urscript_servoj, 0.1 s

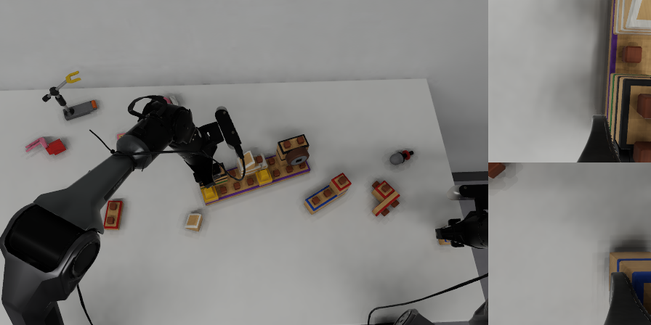R joints -48 83 -35 20 37 -61, 202 -453 53, 27 -1 -96, -1 -100 0, 31. L joints -27 115 -89 -12 58 48, 365 48 91, 8 -25 -97, -96 -30 0, 50. Camera 5 1 853, 43 -3 -90, -6 -100 1
servoj([-0.8353, 1.4538, -0.6163, 0.3454, 0.6379, -1.0695]) # right
rq_move(176) # right
servoj([-0.4746, 2.0012, -1.5618, -0.2031, 1.0063, 0.8436]) # left
rq_move(127) # left

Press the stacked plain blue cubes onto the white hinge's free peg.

servoj([-0.8263, 1.3855, -0.6782, 0.2895, 0.7569, -1.0077]) # right
rq_move(205) # right
servoj([-0.3915, 1.9676, -1.5117, -0.2273, 1.0164, 0.9013]) # left
